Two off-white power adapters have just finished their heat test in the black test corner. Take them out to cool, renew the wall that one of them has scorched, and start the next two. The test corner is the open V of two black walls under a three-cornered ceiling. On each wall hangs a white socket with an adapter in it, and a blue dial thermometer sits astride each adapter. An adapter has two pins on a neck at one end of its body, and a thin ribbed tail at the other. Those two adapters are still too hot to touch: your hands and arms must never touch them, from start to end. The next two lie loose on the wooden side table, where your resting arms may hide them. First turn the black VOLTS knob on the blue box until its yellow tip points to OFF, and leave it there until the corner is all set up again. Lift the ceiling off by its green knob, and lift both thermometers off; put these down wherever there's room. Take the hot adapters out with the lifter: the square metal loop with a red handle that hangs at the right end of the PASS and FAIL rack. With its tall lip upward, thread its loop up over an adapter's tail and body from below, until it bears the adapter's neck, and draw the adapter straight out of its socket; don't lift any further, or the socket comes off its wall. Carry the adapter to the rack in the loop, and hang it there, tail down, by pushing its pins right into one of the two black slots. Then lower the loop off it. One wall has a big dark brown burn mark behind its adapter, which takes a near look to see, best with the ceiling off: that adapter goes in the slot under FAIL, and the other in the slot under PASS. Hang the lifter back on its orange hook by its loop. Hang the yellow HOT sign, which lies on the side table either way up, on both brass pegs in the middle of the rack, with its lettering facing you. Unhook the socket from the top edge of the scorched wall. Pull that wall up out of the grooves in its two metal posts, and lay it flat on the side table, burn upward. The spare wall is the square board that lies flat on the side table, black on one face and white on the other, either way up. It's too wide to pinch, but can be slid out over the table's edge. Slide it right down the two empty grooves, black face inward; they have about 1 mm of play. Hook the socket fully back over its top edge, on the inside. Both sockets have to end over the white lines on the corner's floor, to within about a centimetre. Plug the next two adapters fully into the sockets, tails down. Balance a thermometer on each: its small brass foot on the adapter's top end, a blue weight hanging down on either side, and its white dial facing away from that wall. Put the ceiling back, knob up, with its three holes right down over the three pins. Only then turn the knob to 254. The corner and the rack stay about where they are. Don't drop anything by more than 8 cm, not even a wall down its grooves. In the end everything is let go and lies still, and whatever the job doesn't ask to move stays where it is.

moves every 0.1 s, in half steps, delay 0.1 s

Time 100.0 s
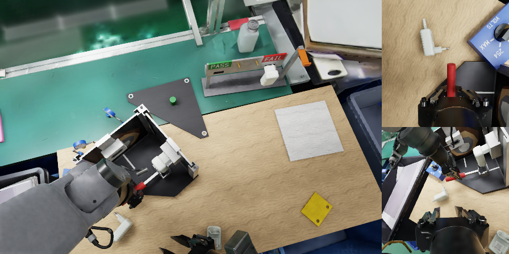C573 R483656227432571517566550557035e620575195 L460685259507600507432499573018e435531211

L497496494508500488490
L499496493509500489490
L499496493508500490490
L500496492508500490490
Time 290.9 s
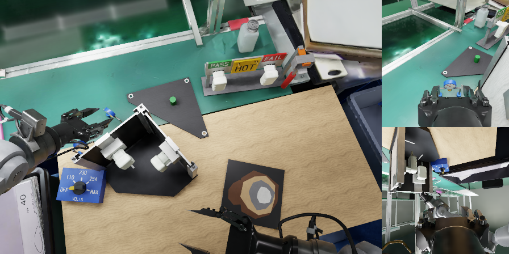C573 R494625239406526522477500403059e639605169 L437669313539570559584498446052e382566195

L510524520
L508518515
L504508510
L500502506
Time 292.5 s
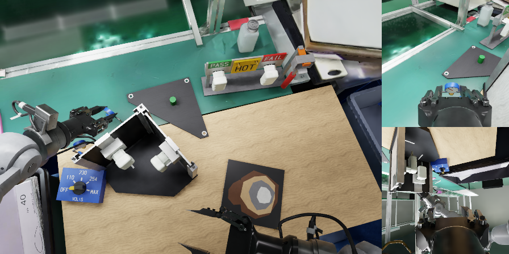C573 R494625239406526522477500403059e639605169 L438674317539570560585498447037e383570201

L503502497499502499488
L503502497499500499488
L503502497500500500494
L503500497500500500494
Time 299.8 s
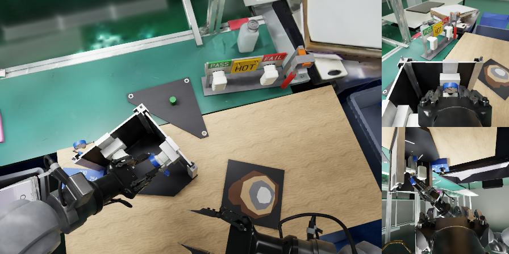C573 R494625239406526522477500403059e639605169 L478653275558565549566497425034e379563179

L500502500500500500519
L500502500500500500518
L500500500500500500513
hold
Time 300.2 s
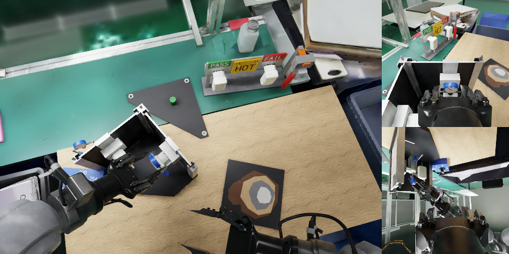C573 R494625239406526522477500403059e639605169 L479653275558565549566497425050e379563179

hold
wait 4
L484482488
L466462474
L459452478503502497500
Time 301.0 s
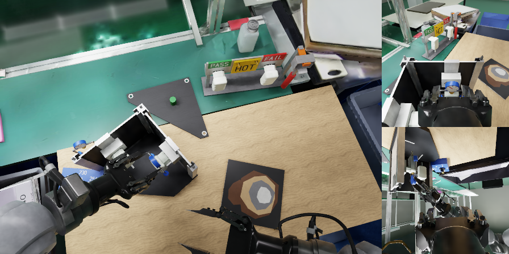C573 R494625239406526522477500403059e639605169 L476651275558565549566497425051e380561176

L458454489503504494500
L450454513506508492500
L442450534510510491500
L423458546507508496500
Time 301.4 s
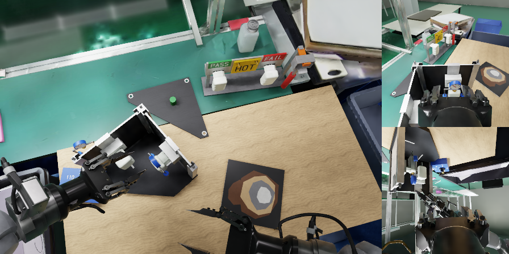C573 R494625239406526522477500403059e639605169 L467641274564560548562497422051e383555165

L412464549503508500500
L402472553500506506500
L395482554497506511500
L394492553493504517500e492514536
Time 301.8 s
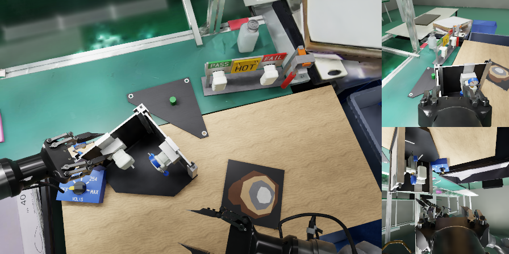C573 R494625239406526522477500403059e639605169 L450635283566561545557499418051e382556167

L393498551492502518500e492514542
L407512538494504514500
L414528527494504511500
L424556509494506505500
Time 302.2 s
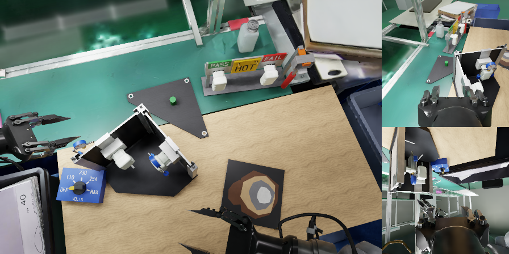C573 R494625239406526522477500403059e639605169 L429636291559570540554502416051e381559174

L431572501496508504500
L443592484494508500500
L454598476497508497500
L470586473496506496500
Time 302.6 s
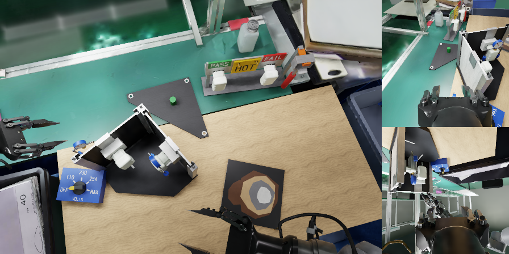C573 R494625239406526522477500403059e639605169 L416651291560572535549502413051e378566180

L480568475496506496500e483542505
L488546481e489532502
L494532487
L497514494
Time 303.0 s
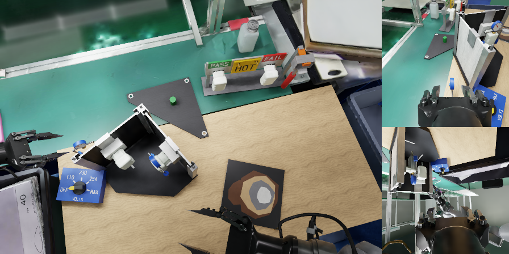C573 R494625239406526522477500403059e639605169 L412664287562571532546499411051e375573181

L499504499
hold
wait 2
L518518505499500499494
L535536512496500496494
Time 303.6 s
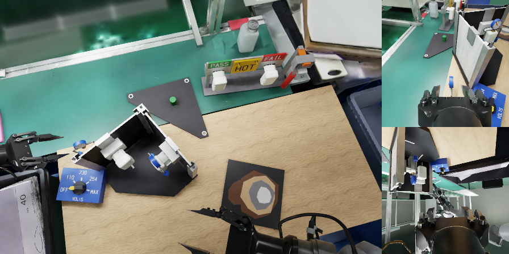C573 R494625239406526522477500403059e639605169 L412665287563571532546499411050e375574181

L541540509497500494488
L533532510500500497488
L525522507500502500491
L522516504
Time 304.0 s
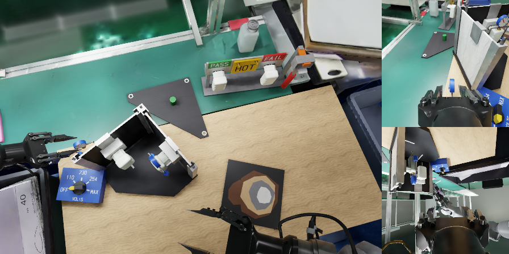C573 R494625239406526522477500403059e639605169 L418671290564570532547498412038e373580184

L513510502
L507504499
L503502497
L503502497
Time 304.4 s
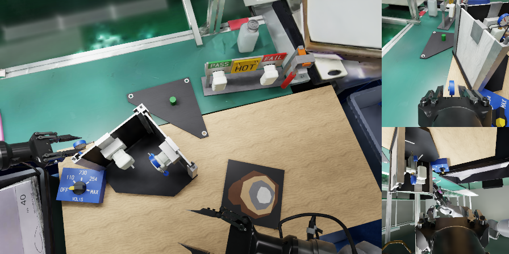C573 R494625239406526522477500403059e639605169 L420673290564570531546498411035e373583184

L503502497
L503502497
L503502497
hold
L501502499499500499494
L501500499499500499494
L500500500500500500488
L500498500500500500488
L500498500500500500488
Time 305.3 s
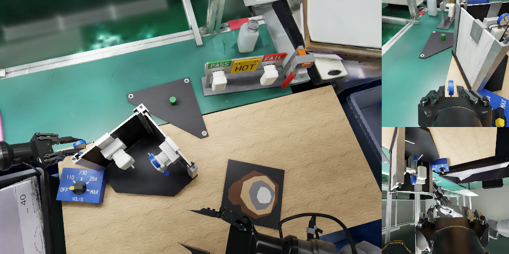C573 R494625239406526522477500403059e639605169 L420674290564570531546497411027e373583184

L500498500500500500488
L501498501500500500490
L501498501500500500492
L500500500500500500494
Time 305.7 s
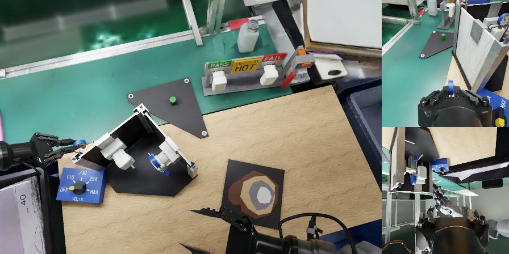C573 R494625239406526522477500403059e639605169 L420674290564570531546497411011e373583184

L500500500500500500495
L500500500500500500495
L503498500500500500504
L503498500
L500500500
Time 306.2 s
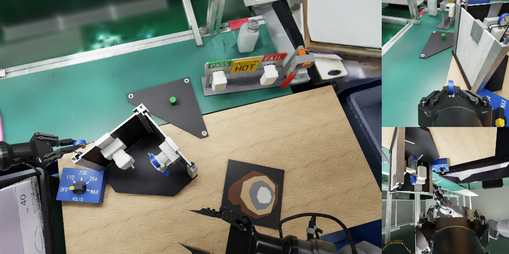C573 R494625239406526522477500403059e639605169 L420674290564570531546497411011e373582184

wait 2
L503468500
L504438499
L513402496501500499500
L519390491501498499500
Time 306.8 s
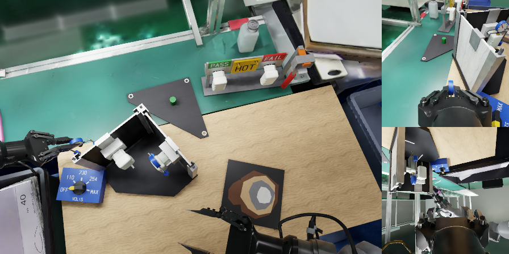C573 R494625239406526522477500403059e639605169 L421666290564570532547497412011e374577183

L522384488
L523386487500498500500
L526386490
L527384489503498500500
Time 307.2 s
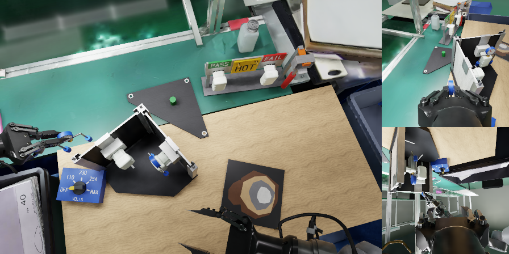C573 R494625239406526522477500403059e639605169 L424643289563570534550497413011e378565176

L532392485e513468458
L538400479503498500500e512476457
L545422475504496499500
L548440473504496499500
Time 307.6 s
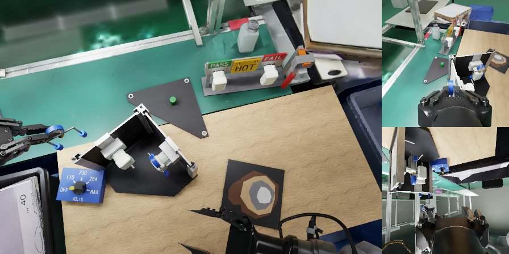C573 R494625239406526522477500403059e639605169 L429625286562570536552498415011e381558170

L554466467504496499500
L559482463506494497500
L567502455506494497500
L572516451504492499500
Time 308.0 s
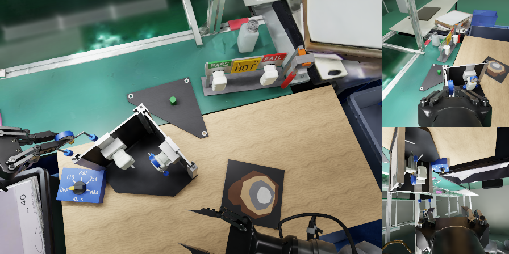C573 R494625239406526522477500403059e639605169 L439617281560568541556500417011e384555160

L569534454501492499500
L563546459501494499500
L555568469499494501500
L552582474497494503500e498500513
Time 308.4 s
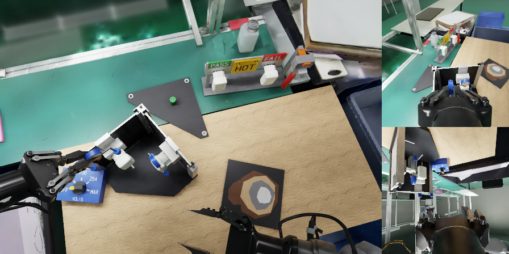C573 R494625239406526522477500403059e639605169 L453625273557567548562503422011e385555152

L545588478496496501500
L539590481493496501500
L527572489496496501500
L522552491496498501500
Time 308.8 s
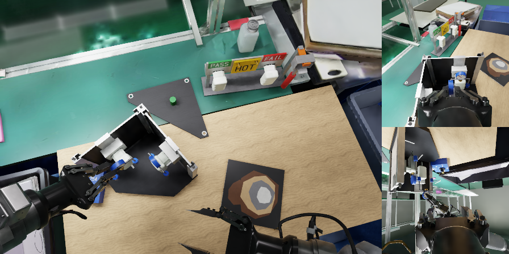C573 R494625239406526522477500403059e639605169 L460641270553569549566502425011e383556157

L503534506
L491524517
L482514525
L480510523
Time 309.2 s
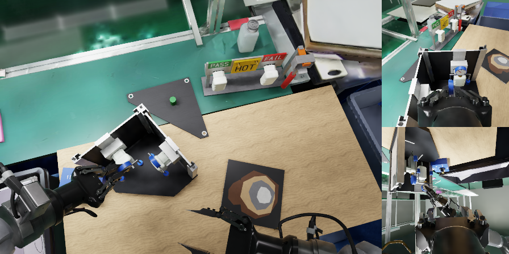C573 R494625239406526522477500403059e639605169 L460649271552570548567502425011e381558162

L491504514
L497500506
hold
hold
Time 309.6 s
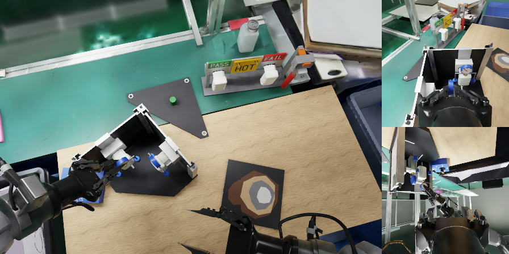C573 R494625239406526522477500403059e639605169 L458650274552570549567502426011e380559164

hold
hold
hold
hold
hold
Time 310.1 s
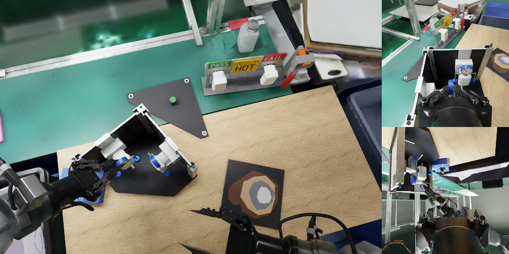C573 R494625239406526522477500403059e639605169 L458650274552570548567502426011e380560164

L495504507
L491508514
L489510512
L492508510501500499500
L496510504
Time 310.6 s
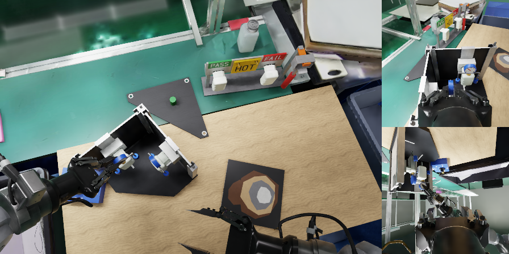C573 R494625239406526522477500403059e639605169 L457651276553570549566502425011e380561165

L496514501
L499510501
L497504503
L497502503
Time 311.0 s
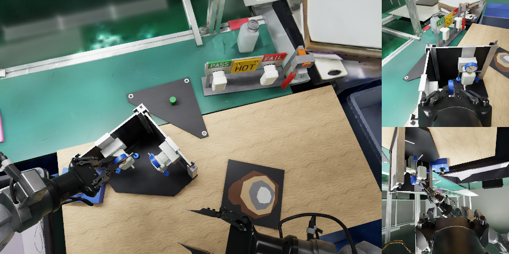C573 R494625239406526522477500403059e639605169 L457653276553569548566501425011e379561166

hold
hold
hold
L499500501501500501524
L499500501501500501524
